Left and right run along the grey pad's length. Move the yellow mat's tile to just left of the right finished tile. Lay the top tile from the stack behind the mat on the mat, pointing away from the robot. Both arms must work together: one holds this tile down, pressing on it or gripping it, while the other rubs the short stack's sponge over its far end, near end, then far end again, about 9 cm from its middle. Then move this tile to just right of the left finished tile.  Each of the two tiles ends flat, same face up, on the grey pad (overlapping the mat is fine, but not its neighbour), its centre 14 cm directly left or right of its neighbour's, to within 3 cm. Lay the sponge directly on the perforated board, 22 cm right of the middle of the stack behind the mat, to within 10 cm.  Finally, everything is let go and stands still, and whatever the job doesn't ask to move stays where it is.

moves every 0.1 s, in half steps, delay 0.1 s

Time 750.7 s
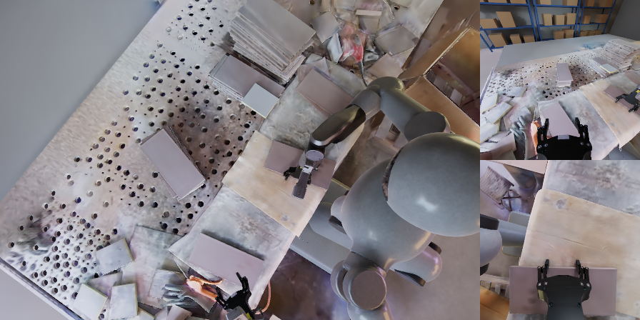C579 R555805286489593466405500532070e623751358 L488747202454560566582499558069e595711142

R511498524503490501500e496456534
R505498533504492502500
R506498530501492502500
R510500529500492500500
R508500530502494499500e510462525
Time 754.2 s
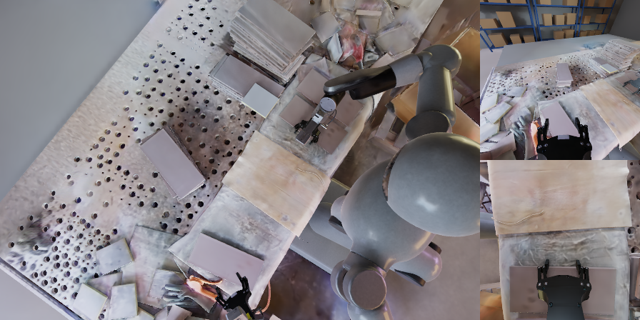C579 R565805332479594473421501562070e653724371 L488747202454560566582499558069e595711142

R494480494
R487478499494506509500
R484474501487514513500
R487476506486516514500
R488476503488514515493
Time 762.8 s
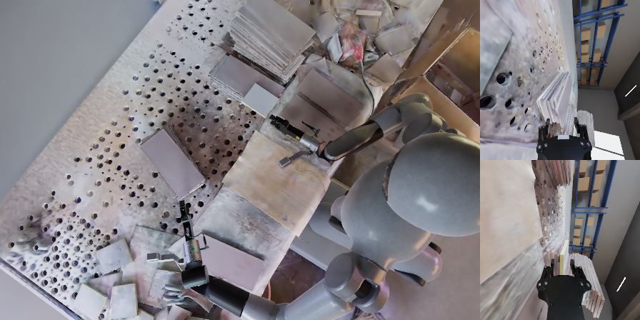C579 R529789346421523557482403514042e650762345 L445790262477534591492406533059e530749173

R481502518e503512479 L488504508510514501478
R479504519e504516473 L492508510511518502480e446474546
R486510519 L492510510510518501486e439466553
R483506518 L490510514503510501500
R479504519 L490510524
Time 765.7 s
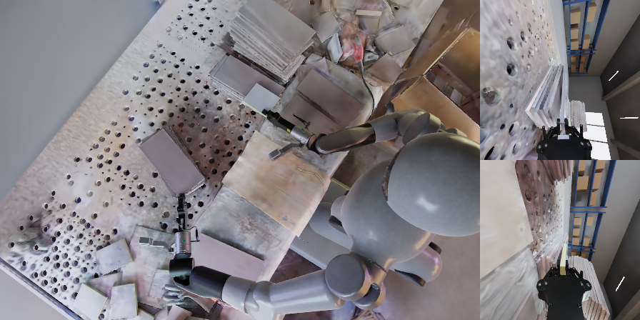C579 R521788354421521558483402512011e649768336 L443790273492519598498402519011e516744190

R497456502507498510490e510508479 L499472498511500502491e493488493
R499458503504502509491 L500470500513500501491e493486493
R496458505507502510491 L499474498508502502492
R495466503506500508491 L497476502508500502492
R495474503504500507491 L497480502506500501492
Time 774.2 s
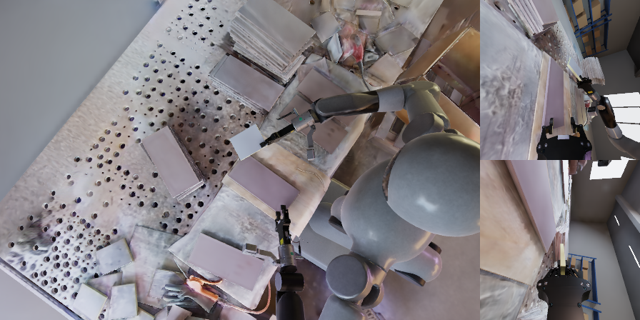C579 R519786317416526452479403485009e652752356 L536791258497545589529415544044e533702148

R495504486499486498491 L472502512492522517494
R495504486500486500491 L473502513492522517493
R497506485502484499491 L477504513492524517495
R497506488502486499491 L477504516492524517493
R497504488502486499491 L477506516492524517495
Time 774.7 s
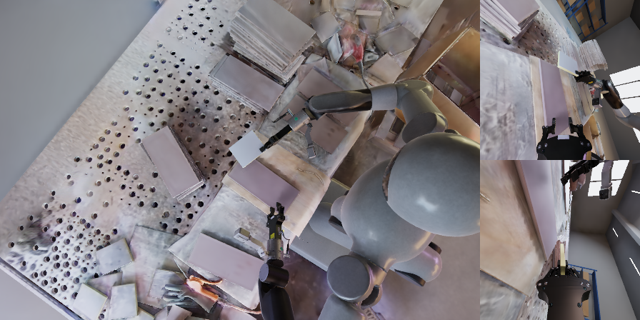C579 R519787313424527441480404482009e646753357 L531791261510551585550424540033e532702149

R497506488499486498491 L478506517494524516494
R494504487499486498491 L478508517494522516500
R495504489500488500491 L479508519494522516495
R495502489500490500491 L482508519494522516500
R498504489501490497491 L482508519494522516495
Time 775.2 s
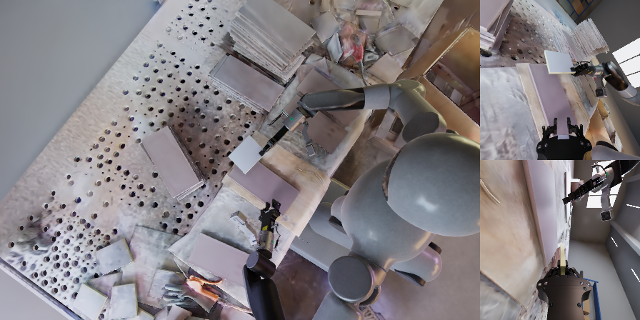C579 R518789309432528432481404480009e640753357 L528793265520558579568434531025e527706152

R498504489502488499491 L482508519493522514500
R498506489500488500491 L480508521493522514495
R497506488499488498491 L478508522492524517500
R497502495499494498491 L486504514495514511500
R495502496500496500491 L487502516497514509500
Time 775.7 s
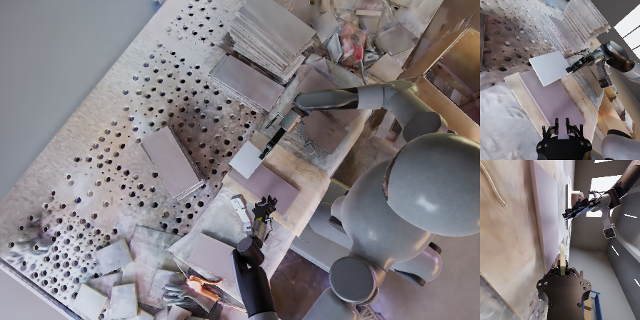C579 R519790306440529426482404478009e635754357 L524795270527566570582446520019e521710158

R498508494500494500491 L487508513495518511500
R498506494500494500491 L486504514497516509500
R498506497 L487504513497514509493
R497508499500496500491e487490509 L487506513495514511493
R499510498e485488510 L487504513495514511495
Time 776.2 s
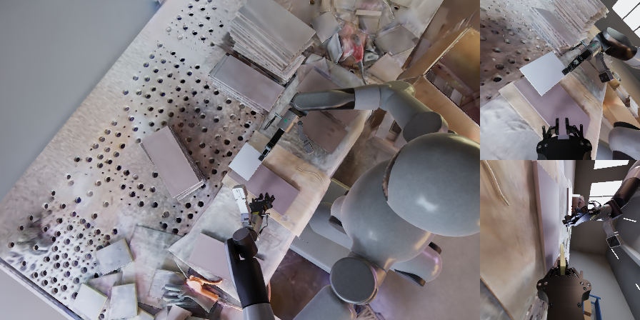C579 R518791304443529423483404477009e633754357 L522796273530571564588454510015e517712163

R497508502502498499491 L489504512497514509500
R499506503 L491502508499508506500
R498506501 L493504507498506504500
R498508501 L492508506496506505500
R498508501 L493508507496506505500e495514511
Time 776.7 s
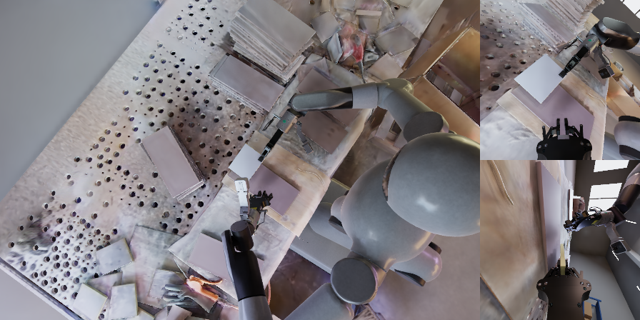C579 R518793304444529422483404476009e631753358 L520797275531575559592460502012e514713167

R500506500e492490510 L493508504498506504500e497512509
R500506500e492488510 L498508504
R501506504 L498510501498502501500
R499506506 L497510499
R499506506 L497510499
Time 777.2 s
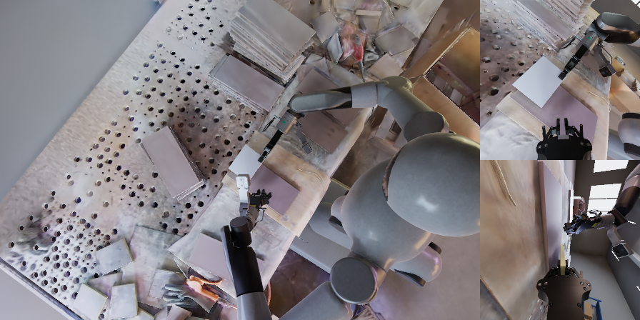C579 R518794304444529422483404476009e630752359 L519799276531576557593463498012e513715169

R498506504 L497510499
R498506501 L500512500
R500506500 L501512497
R501506502e493490507 L501512497
R499508503e491490508 L499512498
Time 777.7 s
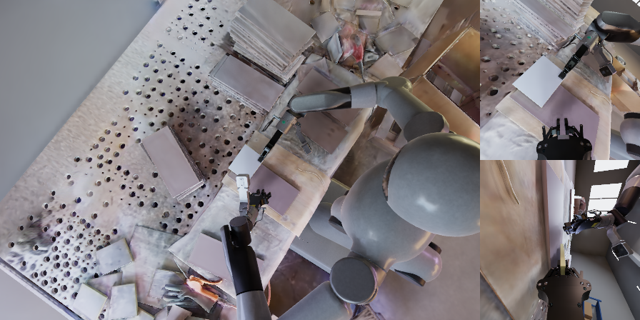C579 R518795304444529422483404477009e629752359 L519800276531576557593463498012e513715170

R499510506 L499514498
R499510506 L501512497
R501508504 L501508497
R501508504 L501508497
R501508504 L501508497
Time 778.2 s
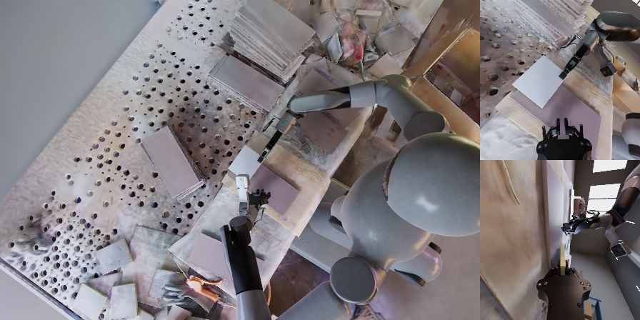C579 R518796304444528422483404477009e629751360 L519801276531576557593463498011e513716170

R501508504 L502506496
R501508504 L502506496
R501506504 L502506496
R501506504 L502506496
R501506504 L502506496
R501506504 L502506496
R502506503 L502506496
R501504502 L502506496
R501504502 L502506496
R502504503 L502506496
R502504503 L502506496
R501504502 L502506496
R501504502 L502506496
R501504502 L502506496
R501504502 L502506496
R501504502 L502506496
R513504501 L502506496
R526504499 L502506496
R525504498 L502506496
R528504495 L502506496
R532504493499500498491 L502506496
R538504492 L502506496
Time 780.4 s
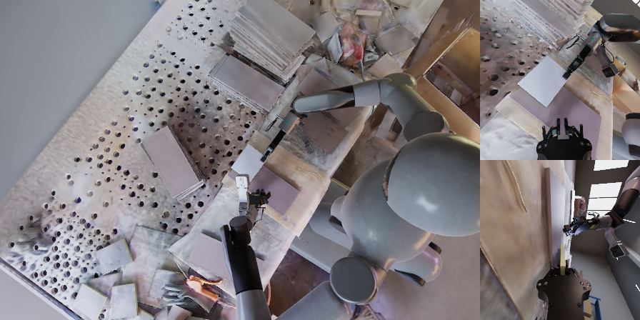C579 R521796304443529423483404477010e633750360 L519801276531576557593463498011e513716170

R538504492 L502506496
R530504492 L502506496
R527504487 L502506496
R531502482 L502506496
R533502478 L502506496
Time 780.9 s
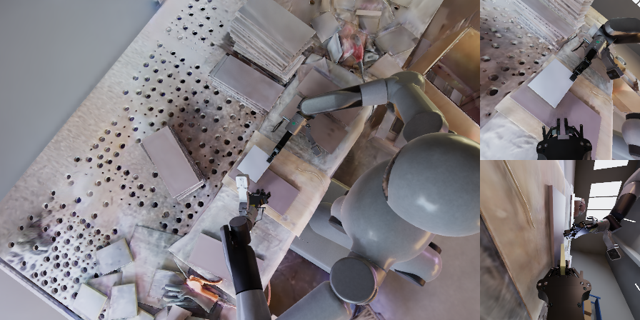C579 R527796303442528423483404477010e639748361 L519801276531576557593463498011e513716170

R533502478 L502506496
R532502476 L502506496
R532502476 L502506496
R532502476 L502506496
R534502475 L502506496
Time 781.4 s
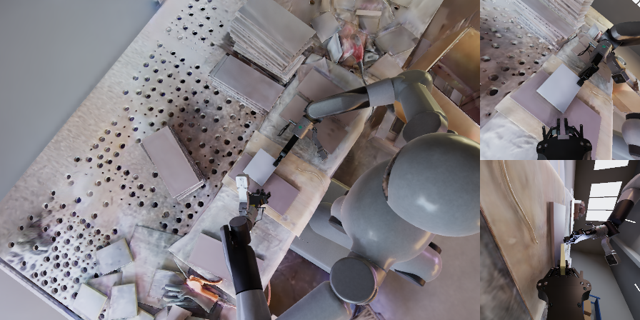C579 R533796299442529424483404477010e644747362 L519801276531576557593463498011e513716170

R533502473 L502506496
R533502473 L502506496
R533502473 L502506496
R531502474 L502506496
R531502474 L502506496
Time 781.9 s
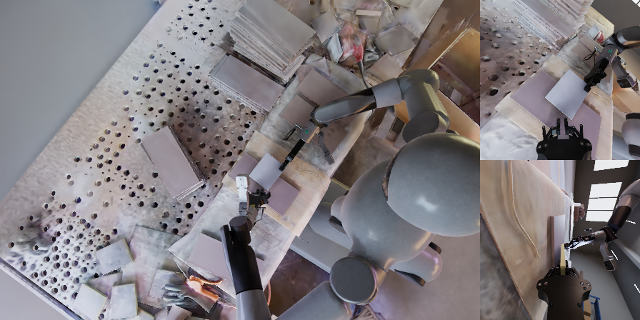C579 R539796295442529424483404477010e648746362 L519801276531576557593463498011e513716170

R533502473 L502506496
R534502475 L502506496
R534502475 L502506496
R534502475 L502506496
R533502473 L502506496
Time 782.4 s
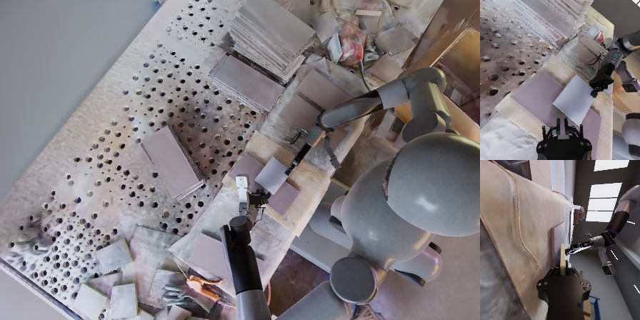C579 R545796291442529424483404477010e653744362 L519801276531576557593463498011e513716170

R533502473 L502506496
R533502473 L502506496
R533502473 L502506496
R531502472 L502506496
R533502470 L502506496
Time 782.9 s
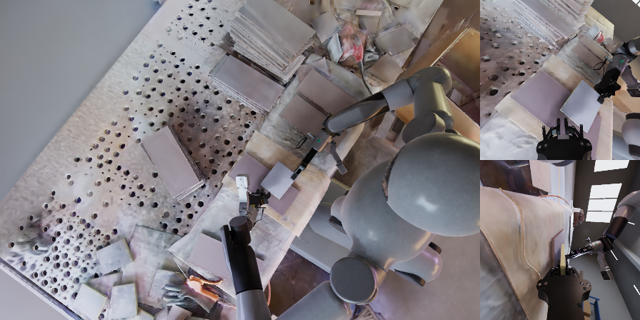C579 R551796286442529424483404477010e656743362 L519801276531576557593463498011e513716170

R533500473 L502506496
R526500470 L502506496
R519500468 L502506496
R517500464 L502506496
R518500462 L502506496
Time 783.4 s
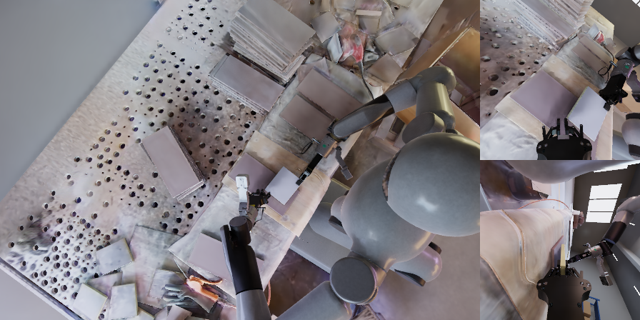C579 R555796281442529424483404477010e658742361 L519801276531576557593463498011e513716170

R516500470 L502506496
R513500469 L502506496
R511500466 L502506496
R510500472 L502506496
R507500496 L502506496
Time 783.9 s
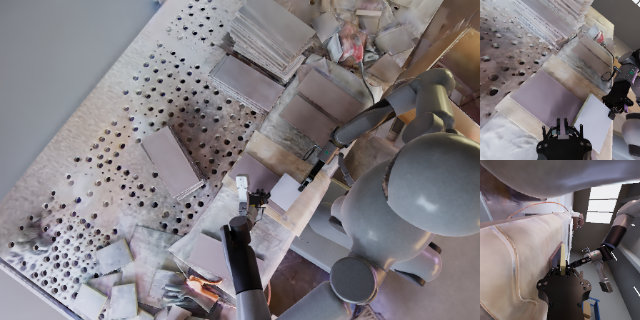C579 R557796274442529424483404477010e659744360 L519801276531576557593463498011e513716170

R503500515 L502506496
R500500517 L502506496
R494498523 L502506496
R488498529 L502506496
R486500536 L502506496
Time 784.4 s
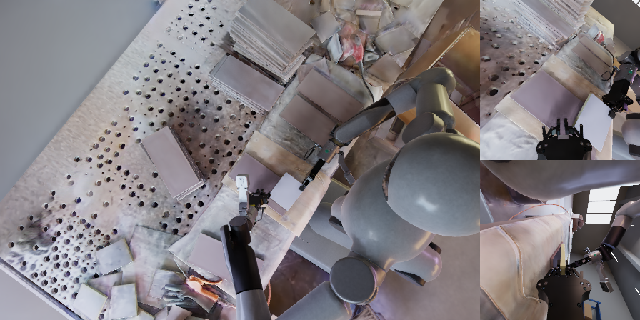C579 R558797276444529422483404477010e659743360 L519801276531576557593463498011e513716170

R485500534 L502506496
R487498528 L502506496
R482498524 L502506496
R478498525 L502506496
R472498526 L502506496
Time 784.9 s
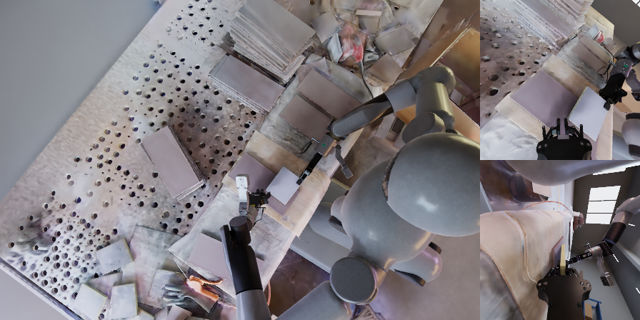C579 R555797282444529422482404477010e658742362 L519801276531576557593463498011e513716170

R471498525 L502506496
R471498525 L502506496
R472498523 L502506496
R472498523 L502506496
R471498522 L502506496
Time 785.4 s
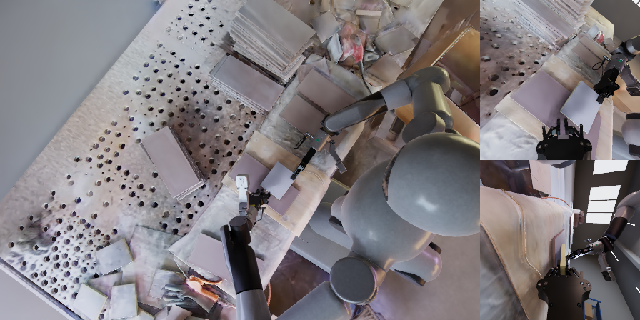C579 R550797287444529422482404477010e654744362 L519801276531576557593463498011e513716170

R470498523 L502506496
R470498523 L502506496
R470498523 L502506496
R471498522 L502506496
R471496522 L502506496
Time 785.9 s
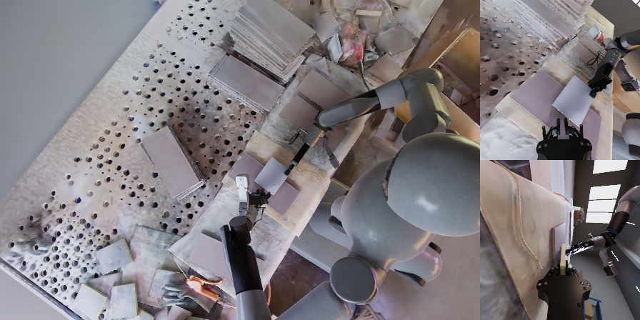C579 R543797292444529422483404477010e650745362 L519801276531576557593463498011e513716170

R473496521 L502506496
R471496522 L502506496
R471498522 L502506496
R470496520 L502506496
R472496519 L502506496
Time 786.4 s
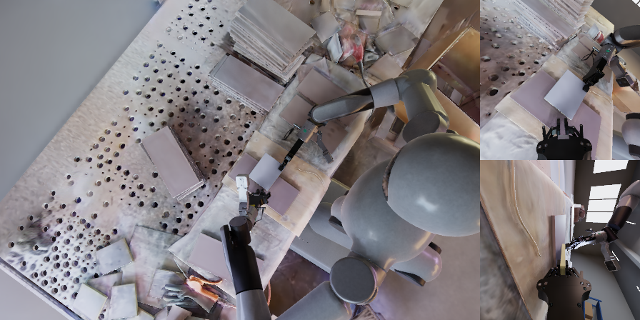C579 R538797296444529422482404477010e646747362 L519801276531576557593463498011e513716170

R472496519 L502506496
R470496520 L502506496
R470496520 L502506496
R470496520 L502506496
R469496518 L502506496
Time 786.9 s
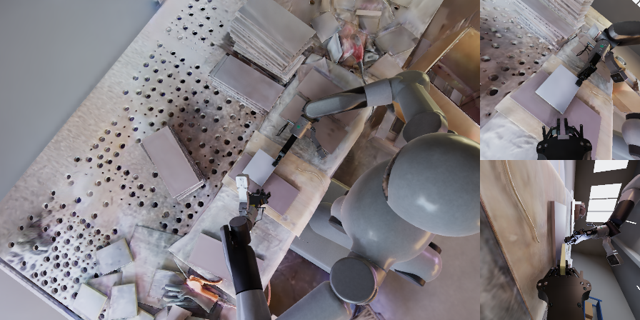C579 R532797300444529423482404477011e641748362 L519801276531576557593463498011e513716170

R472496516 L502506496
R471496510 L502506496
R468496507 L502506496
R466496503 L502506496
R467496501 L502506496
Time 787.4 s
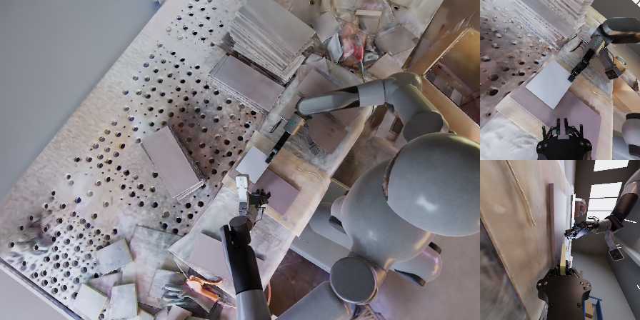C579 R525797303443529423482404477011e636749361 L519801276531576557593463498011e513716170

R476496500 L502506496
R478496496 L502506496
R474496493 L502506496
R478496493 L502506496
R486484497 L502506496
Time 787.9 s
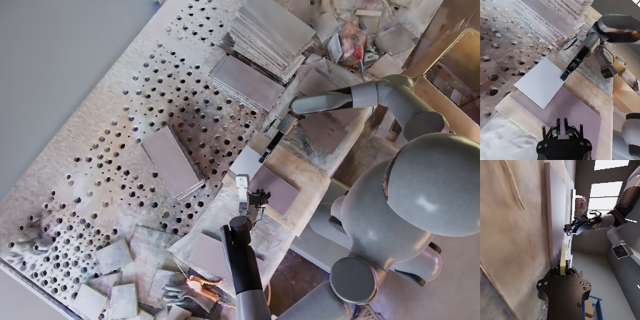C579 R518797303443529423482404477011e630751360 L519801276531576557593463498011e513716170

R489474502500500500490 L502506496
R489470502 L502506496
R483466504498502504490 L502506496
R479466505498504504491 L502506496
R475464505498506504491 L502506496
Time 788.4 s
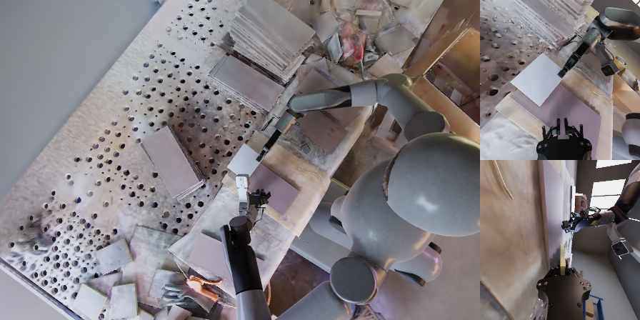C579 R516794305442531424481405476009e629750360 L519801276531576557593463498011e513716170

R478462503497504502491 L502506496
R478462503495504503491 L502506496
R475462502496504505491 L502506496
R474462501496506505491 L502506496
R477464498496504505491 L502506496
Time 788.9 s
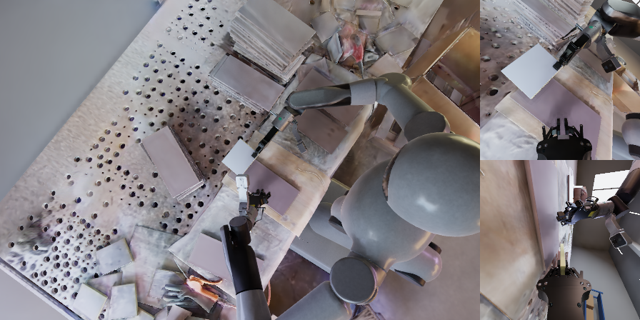C579 R511790308438531428479405477009e628749361 L519801276531576557593463498011e513716170

R487472495 L502506496
R493478493 L502506496
R496482493 L502506496
R496482493 L502506496
R498484494 L502506496
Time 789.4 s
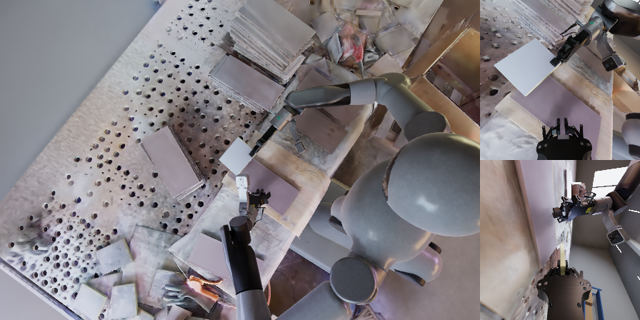C579 R509788308437530429480405478009e627749361 L519801276531576557593463498011e513716170

R499490496 L502506496
R499496498 L502506496
L502506496
L502506496
L502506496
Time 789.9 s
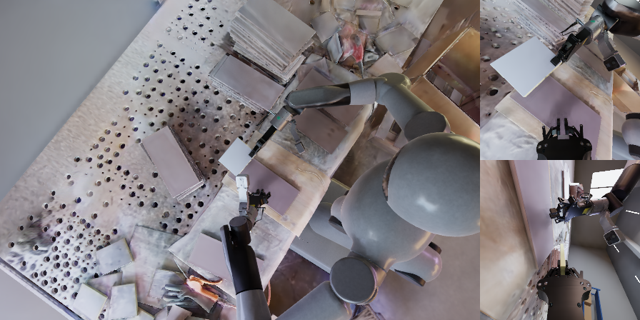C579 R509786307437529428481404478009e627749361 L519801276531576557593463498011e513716170

L502506496
L502506496
L502506496
R490500507502502499491 L504494499498502501500
R480502513501506497491 L507484503
R477502516501508497491 L504476507
R478504517502508499491 L504478517502510506515
R478504517502508499491 L508486523502516511515
R476504518501508497491 L516490530503518512510
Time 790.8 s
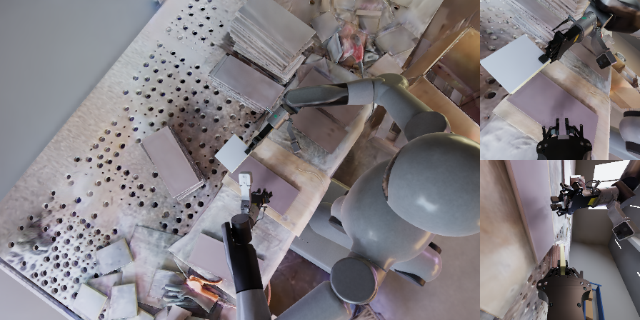C579 R504787311434530432478405479009e625749360 L521799278532578554594466494019e512715171

R478504515501506497491 L514492524502516511500
R478502515502506499491 L514494524501516509509
R478504517501506497491 L515494526502518511509
R478504517501506497491 L513496527502518511507
R477504516501508497491 L513496527502518511511
